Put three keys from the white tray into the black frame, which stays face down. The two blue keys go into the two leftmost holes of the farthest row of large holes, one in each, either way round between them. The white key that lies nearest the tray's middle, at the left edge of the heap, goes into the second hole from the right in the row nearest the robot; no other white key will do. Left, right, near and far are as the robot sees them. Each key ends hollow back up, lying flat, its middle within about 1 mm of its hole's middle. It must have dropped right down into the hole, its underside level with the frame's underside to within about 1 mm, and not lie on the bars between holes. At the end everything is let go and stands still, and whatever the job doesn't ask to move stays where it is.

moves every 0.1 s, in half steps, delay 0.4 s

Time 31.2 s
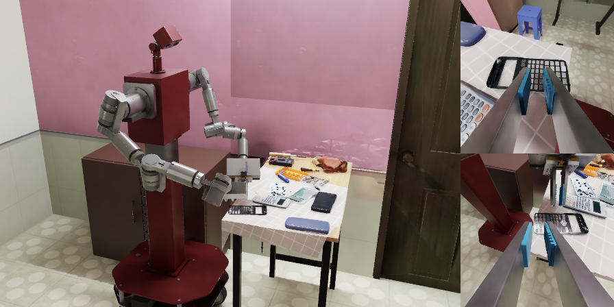C520 R502692636506561579600496495016e436640592 L518702661501565424400499497015e493663777

hold
hold
L518504515500494500500e496508512
L566516559499474503500e485528540
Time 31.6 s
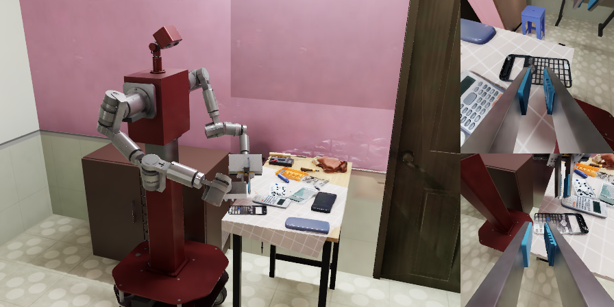C520 R502692636506561579600496495016e436640592 L520700664503566425400498495015e493664781

L618530619499452504500e471546574
L645536673503440501500e461550593
L647530702505436496500e454544597
L621522692506444494500e458532585
L571512632504464494500e472518557
L527506552501486497500e489506523
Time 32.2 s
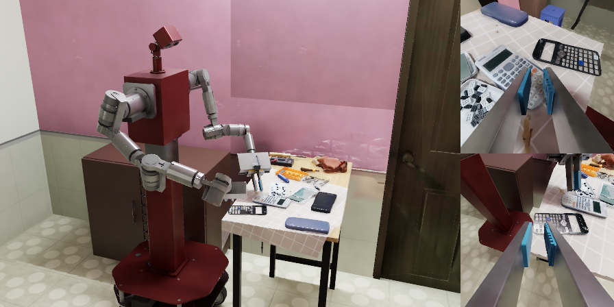C520 R502692636506561579600496495016e436640592 L538704682521565427405496470015e490670790

L503502509
hold
hold
hold
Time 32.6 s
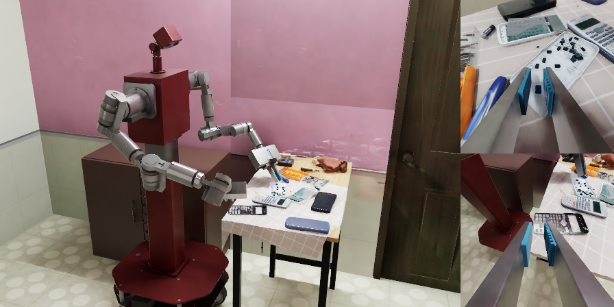C520 R502692636506561579600496495016e436640592 L560708716546567441421501439015e483676806

L499502498
L499504498
L497504499
L497504499
L497504499500502500500
L497504499
L500504500
